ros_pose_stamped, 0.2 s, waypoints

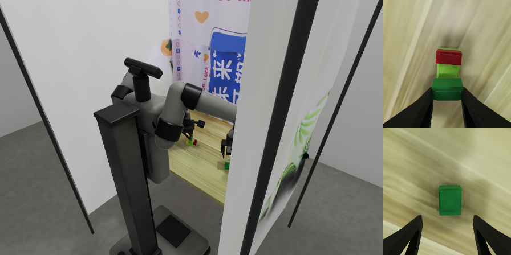R 338 -220 65, -17 -9 -98, -48 88 0, 56. L 355 73 64, 11 -15 -98, -91 -41 -4, 30. Camera -524 -661 912, 64 52 -56, 63 -77 0
right_pose: {position: {x: 0.3380, y: -0.2204, z: 0.0651}, orientation: {x: 0.244, y: -0.965, z: 0.022, w: 0.092}}
right_gripper: {position: 0.0557}
left_pose: {position: {x: 0.3551, y: 0.0732, z: 0.0636}, orientation: {x: 0.836, y: -0.540, z: 0.088, w: 0.034}}
left_gripper: {position: 0.0304}

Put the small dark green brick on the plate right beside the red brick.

right_pose: {position: {x: 0.3378, y: -0.2204, z: 0.0650}, orientation: {x: 0.245, y: -0.965, z: 0.022, w: 0.092}}
right_gripper: {position: 0.0561}
left_pose: {position: {x: 0.3569, y: 0.0724, z: 0.0625}, orientation: {x: 0.834, y: -0.544, z: 0.087, w: 0.032}}
left_gripper: {position: 0.0256}
